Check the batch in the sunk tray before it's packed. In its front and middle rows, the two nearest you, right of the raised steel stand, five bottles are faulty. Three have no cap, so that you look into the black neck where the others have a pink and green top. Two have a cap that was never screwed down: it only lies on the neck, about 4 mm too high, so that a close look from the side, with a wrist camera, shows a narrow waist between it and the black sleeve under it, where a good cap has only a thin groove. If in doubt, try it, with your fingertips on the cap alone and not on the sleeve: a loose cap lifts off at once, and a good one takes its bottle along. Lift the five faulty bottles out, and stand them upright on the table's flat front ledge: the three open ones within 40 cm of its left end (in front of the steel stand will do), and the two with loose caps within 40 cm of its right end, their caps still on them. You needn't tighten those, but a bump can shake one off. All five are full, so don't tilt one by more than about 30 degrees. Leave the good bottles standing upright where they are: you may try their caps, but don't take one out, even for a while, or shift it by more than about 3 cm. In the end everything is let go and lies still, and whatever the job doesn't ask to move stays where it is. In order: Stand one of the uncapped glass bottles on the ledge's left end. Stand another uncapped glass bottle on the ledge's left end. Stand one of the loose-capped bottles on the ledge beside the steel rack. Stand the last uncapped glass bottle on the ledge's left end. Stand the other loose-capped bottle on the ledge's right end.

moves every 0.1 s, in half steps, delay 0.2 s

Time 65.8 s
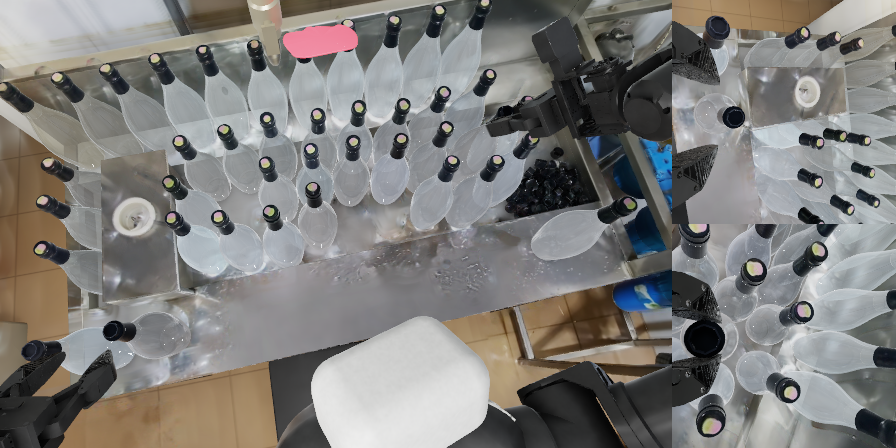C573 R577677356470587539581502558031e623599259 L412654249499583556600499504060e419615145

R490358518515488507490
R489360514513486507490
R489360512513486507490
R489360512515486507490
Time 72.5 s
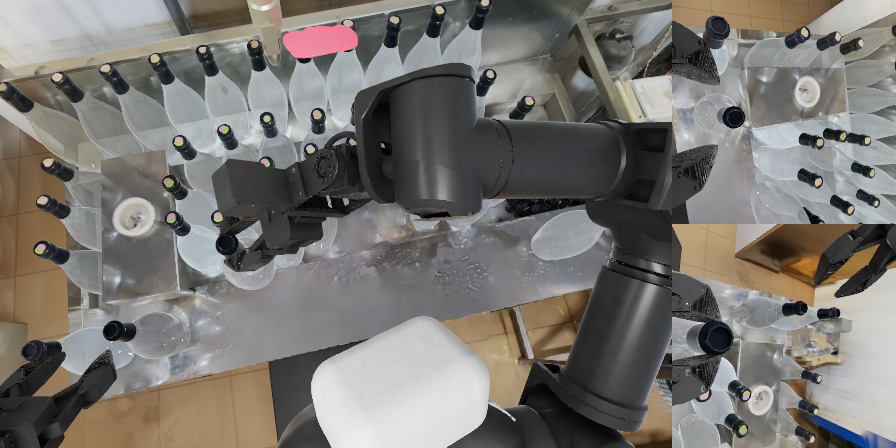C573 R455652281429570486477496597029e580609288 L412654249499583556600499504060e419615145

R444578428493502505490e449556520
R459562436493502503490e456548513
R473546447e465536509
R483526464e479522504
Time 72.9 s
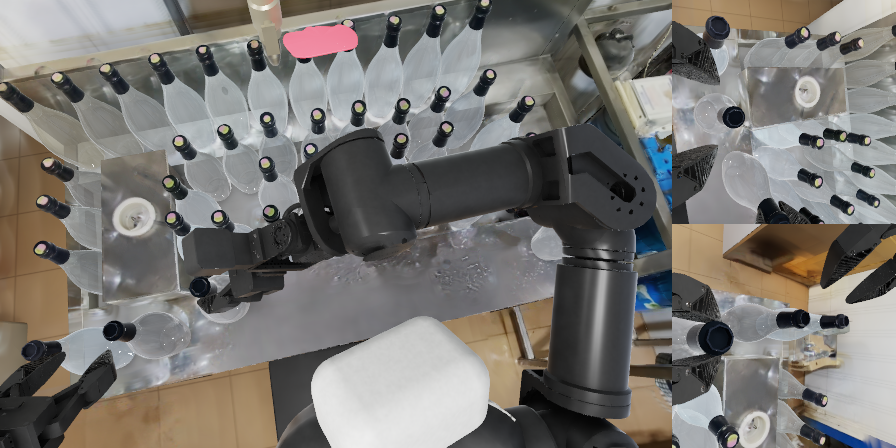C573 R444666270428568486479498598029e570618293 L412654249499583556600499504060e419615145

R492510482e491510502
R496500491
R497498493
R497498495
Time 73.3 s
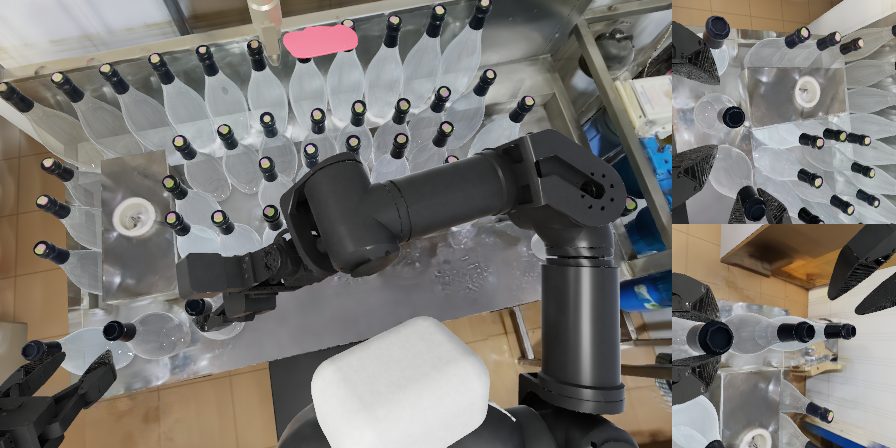C573 R441671265428568485479500598029e566623294 L412654249499583556600499504060e419615145

R497498493
R497498493
R497498493
R499498496
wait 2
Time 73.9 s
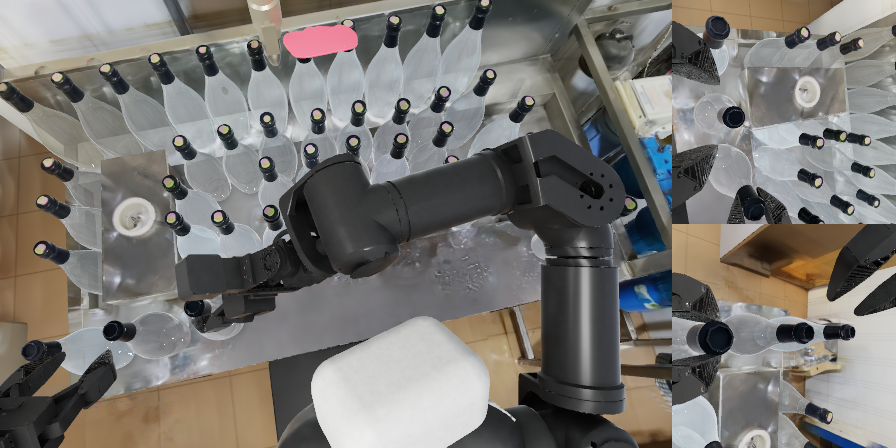C573 R441671265428567485479500598029e566622294 L412654249499583556600499504060e419615145

R500500498498500498490
R500504500499500494490
R500506500502500492490
R501506504502502492490
R503508505502502490490
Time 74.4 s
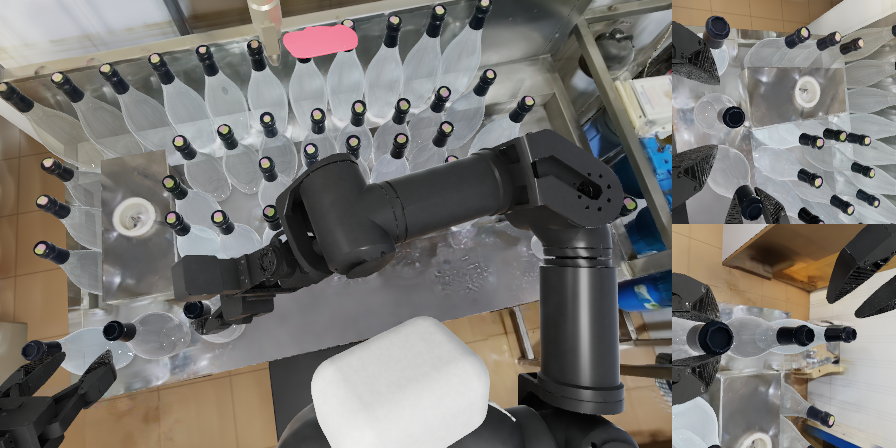C573 R441671264429569484479501598029e565621293 L412654249499583556600499504060e419615145

R503512507502502492490e493478492
R501510506e501484494
R503510507
R503510505
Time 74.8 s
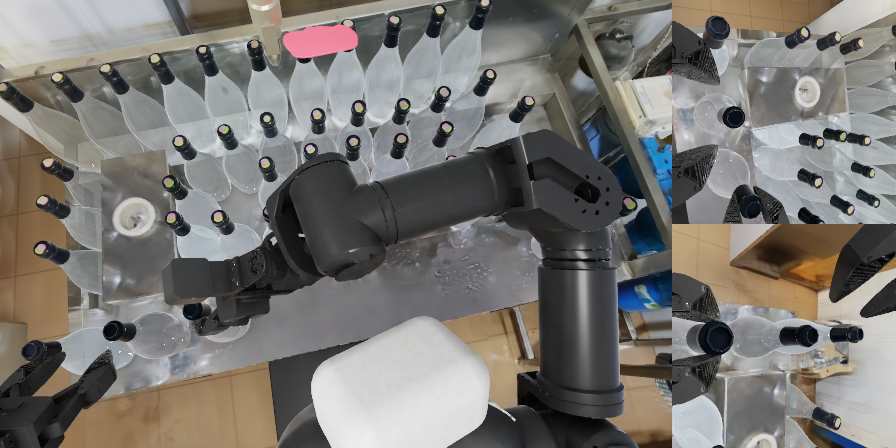C573 R440672264432572485479501598029e563618292 L412654249499583556600499504060e419615145

R503510503
R503510505
R503512505
R503512507
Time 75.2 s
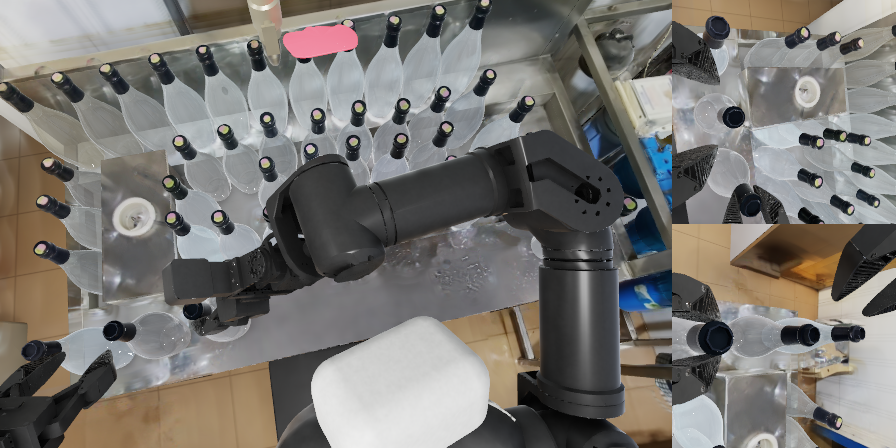C573 R441673264432572485479501598029e563618292 L412654249499583556600499504060e419615145

R503510505e507490497
R503510505e507488497
R505510505
R505510507
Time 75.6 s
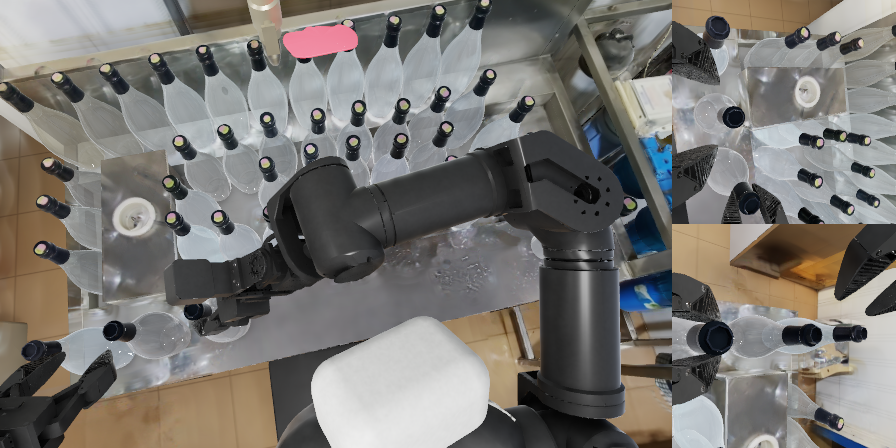C573 R440674264432572485479501598029e563618292 L412654249499583556600499504060e419615145

R503510505
R503510507
R503512505
R505514505
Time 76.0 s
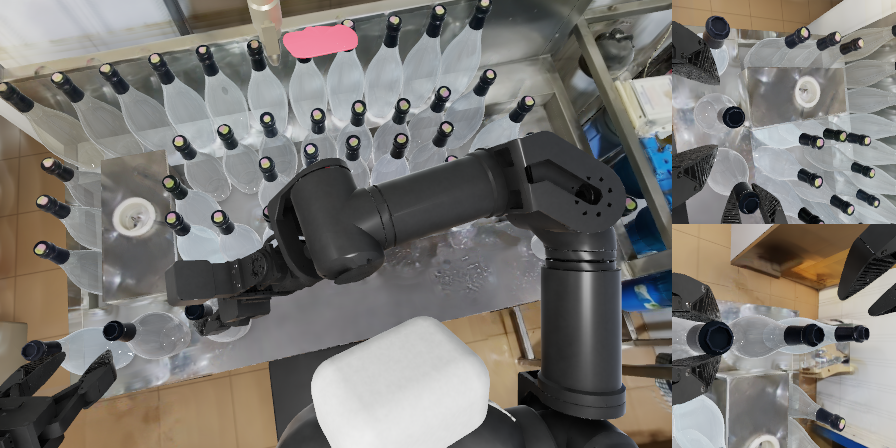C573 R440675264432572485479501598029e563617292 L412654249499583556600499504060e419615145

R505516505
R500500500500500500490
hold
hold
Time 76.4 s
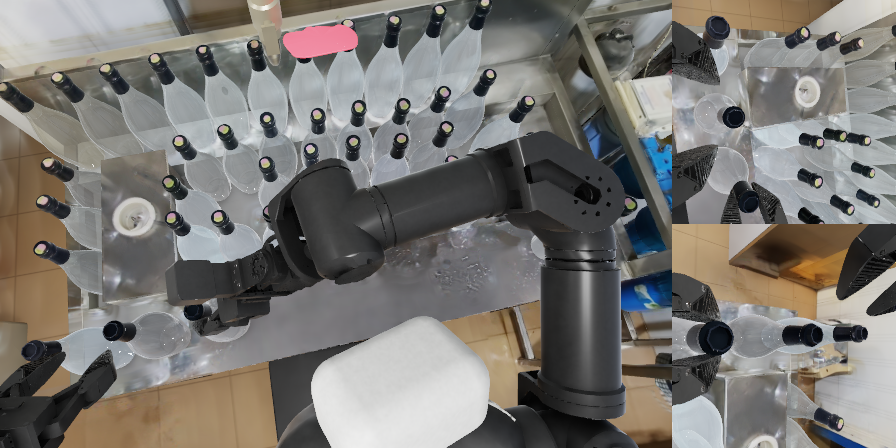C573 R440675264431571485479501598029e563618292 L412654249499583556600499504060e419615145

hold
R502502500500500500532
R502502500500500500532
R503506503500500498528
R510520502499500494513
R506516501
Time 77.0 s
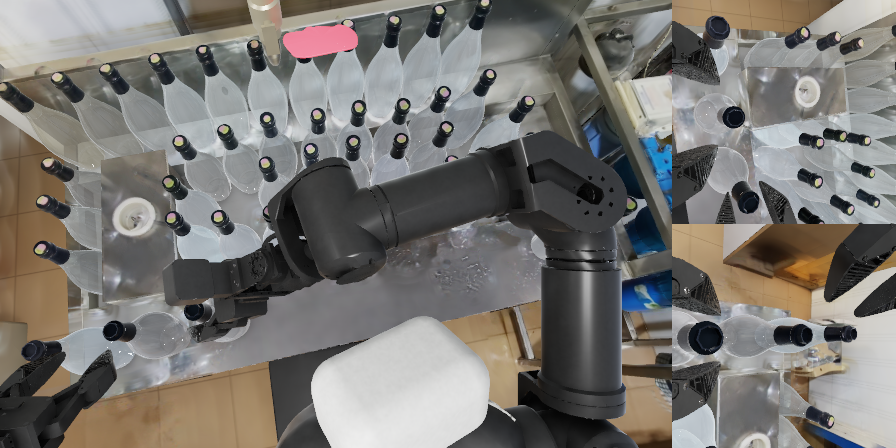C573 R439672264430569485479500598052e563617292 L412654249499583556600499504060e419615145

R504510499
R502506498
R502504498
R512478503
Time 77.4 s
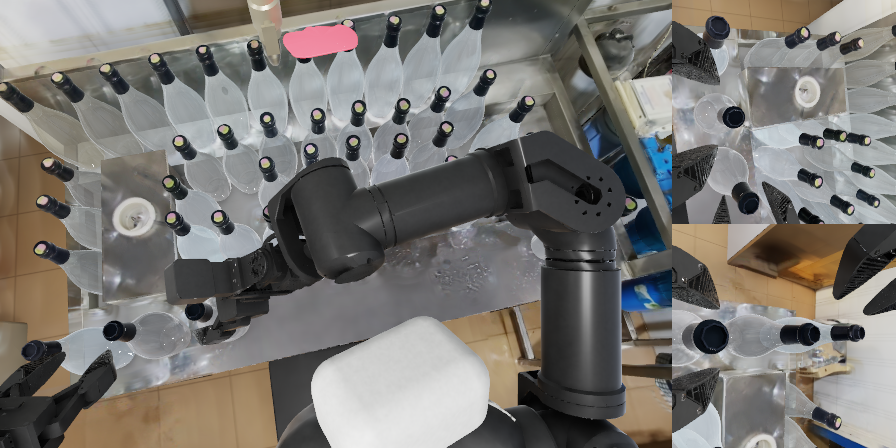C573 R440674264431571485479501598060e563617292 L412654249499583556600499504060e419615145

R520454504
R528410510
R536390512
R530394515
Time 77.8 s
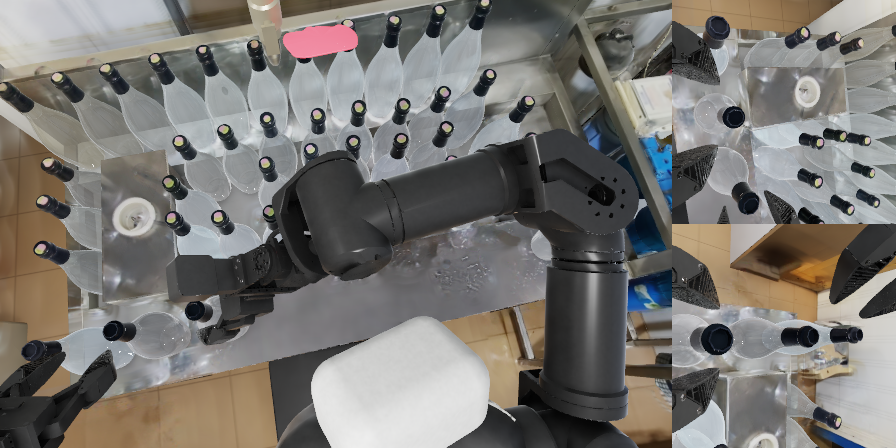C573 R444667264433572484479502598060e566613290 L412654249499583556600499504060e419615145

R522416511
R511456504
R501480504e510484492
Re505490495
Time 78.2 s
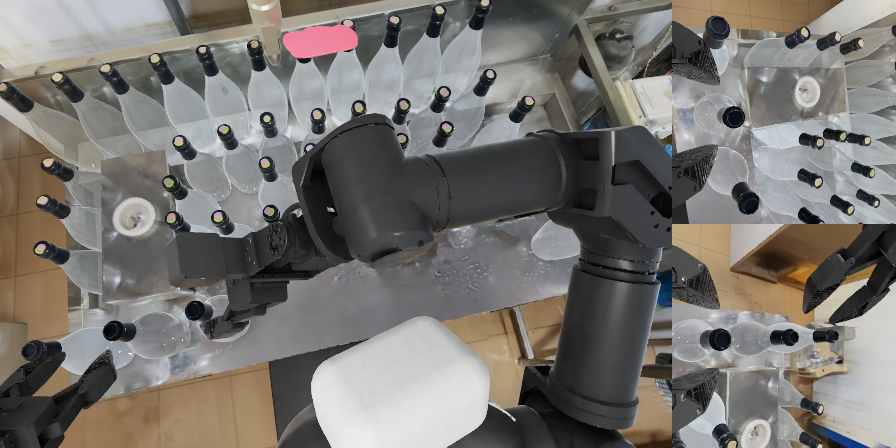C573 R449651266431571485479501598060e571605287 L412654249499583556600499504060e419615145

hold
hold
hold
hold
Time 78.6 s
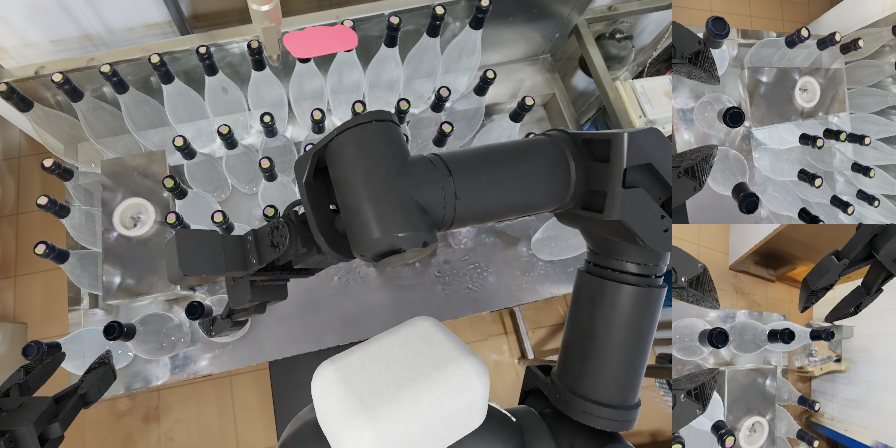C573 R449651266431571485479501598060e574606287 L412654249499583556600499504060e419615145

R520526560503514497500e521516509
R576598686503542486500e564558526
R645674773502562474500e597594535
R609630675496542481500e565568522
R579592589495524487500e539544508
R535540536499510494500e518518504
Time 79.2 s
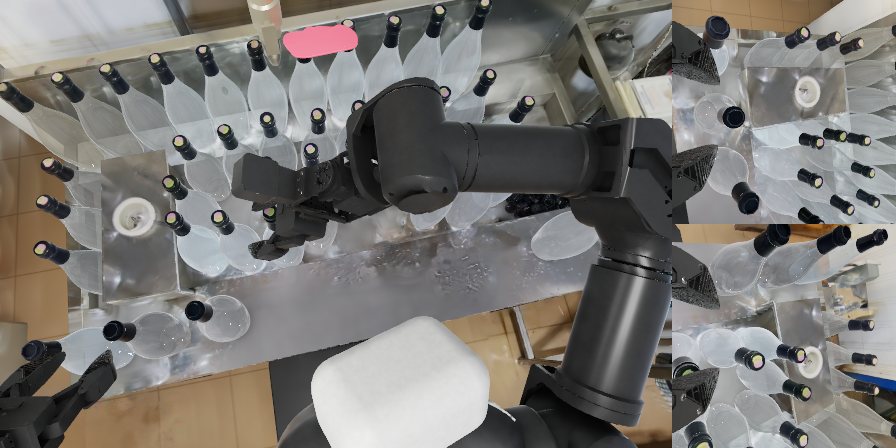C573 R469674304439579506510500600060e584615291 L412654249499583556600499504060e419615145

R523526525499506496500
hold
hold
hold
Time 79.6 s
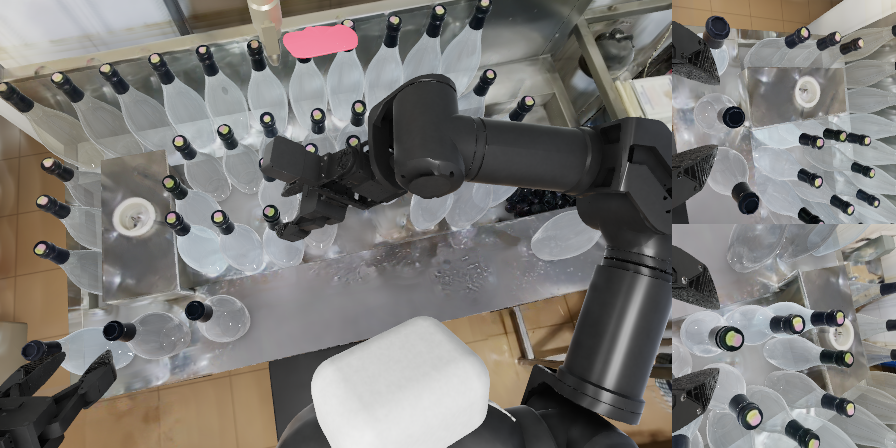C573 R474679309442581508514500599060e587619292 L412654249499583556600499504060e419615145

hold
R496512499498498498500
R492524500498496498500
R490532500497494497500
R492532500495494497500
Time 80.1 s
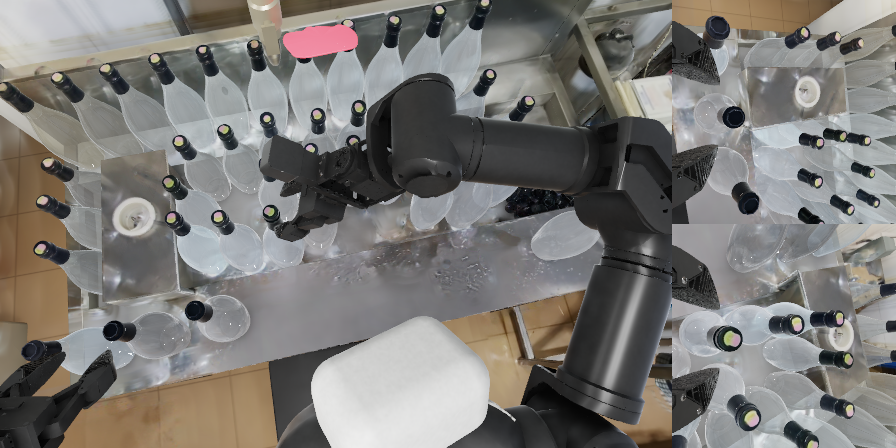C573 R472680309442581507512500599060e586619292 L412654249499583556600499504060e419615145

R492530500497494495500
R492532500497494495500
R490532498497494497492
R492532500497494497492
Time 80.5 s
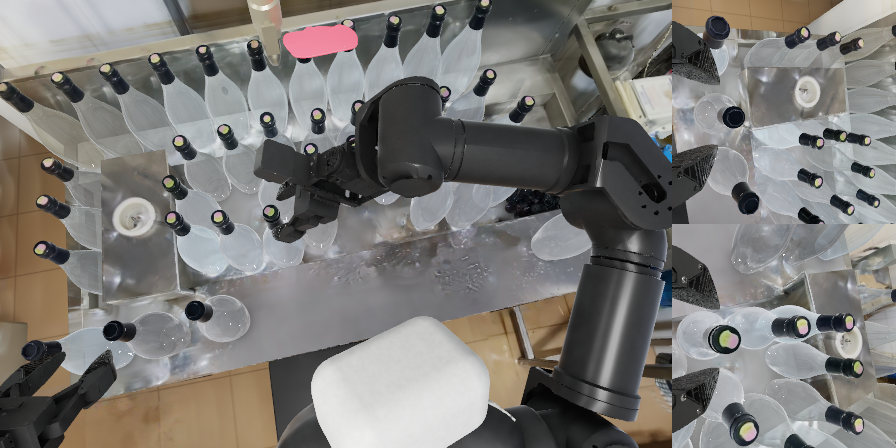C573 R470686309444583502507503600060e583622293 L412654249499583556600499504060e419615145

R492532500497494497493
R489532502497494497500
R492532500497494495500
R492530500497494495500
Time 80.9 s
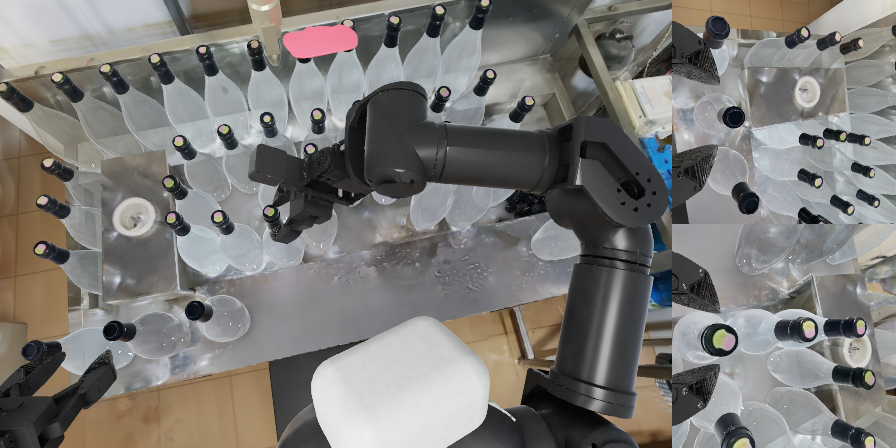C573 R468692309445583498503505600052e579624294 L412654249499583556600499504060e419615145

R494518501497496497460
R500510502498500500460
R502502502500500500460
R502502500500500500470
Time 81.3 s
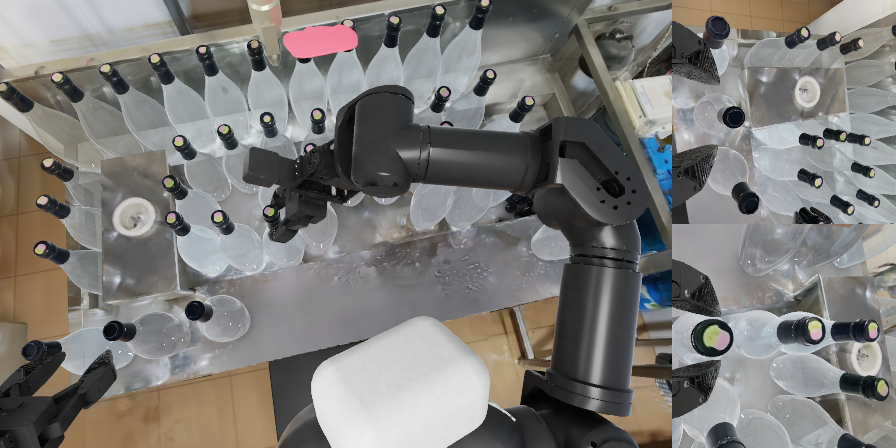C573 R467695309446584494500507600031e577625295 L412654249499583556600499504060e419615145

R502502500500500500470
R502502502500500500470
R503498497504500501490
R504494493508500502490
R502488490510500500490
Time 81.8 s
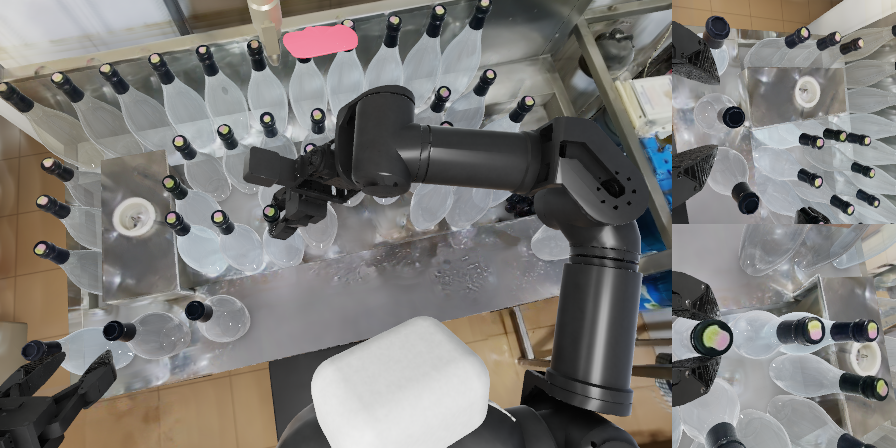C573 R467695308446584495500506600031e577625294 L412654249499583556600499504060e419615145

R502484490510500502490
R499476496506500501490
R498470502
R491458502
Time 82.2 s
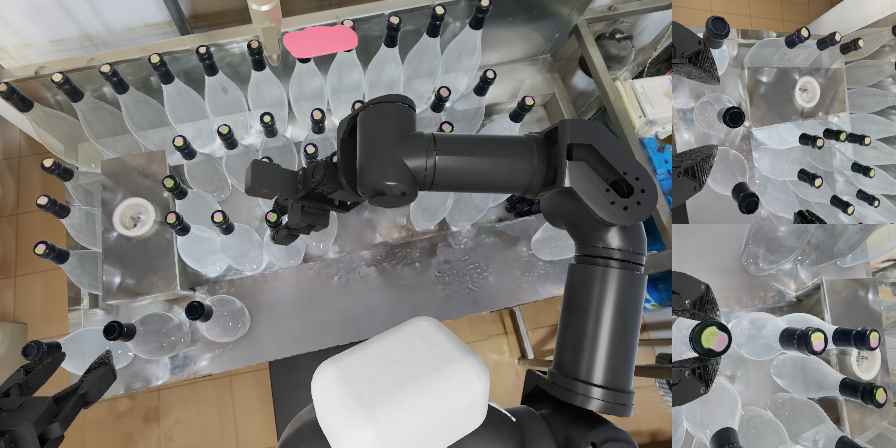C573 R469695306447585499500501600031e579624294 L412654249499583556600499504060e419615145

R487446501503500507490
R486432499503496507490
R488424499503494507490
R487418501503492507490
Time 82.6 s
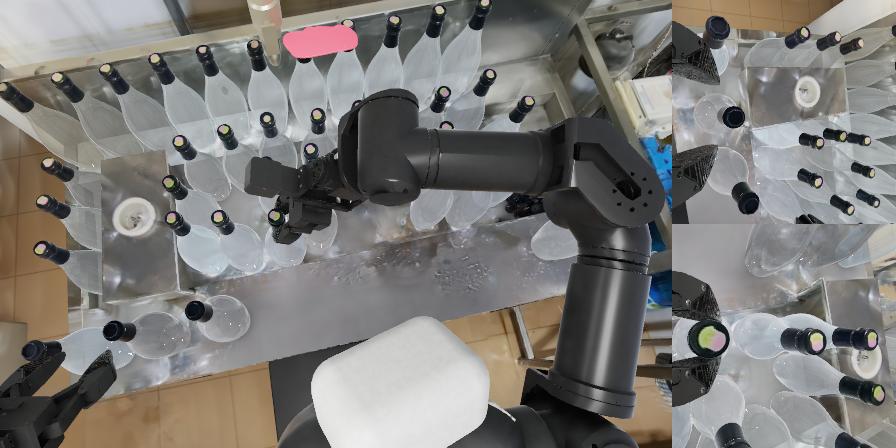C573 R470690306448585499500501600031e579621293 L412654249499583556600499504060e419615145

R488416499503490507490
R498408489503488507490
R509402477503486505490
R518406465503484507490
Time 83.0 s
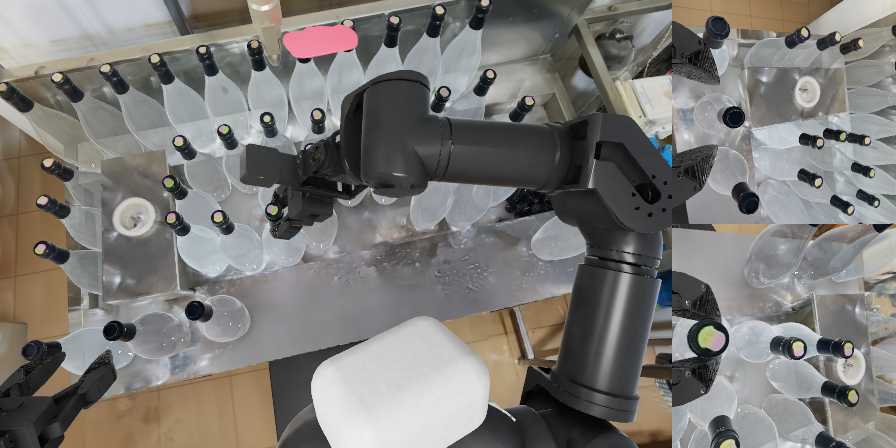C573 R470680305448585495494502600031e579616292 L412654249499583556600499504060e419615145

R523414460505482507490
R530420455503482505490
R531422453503484505490
R523430462505486507490
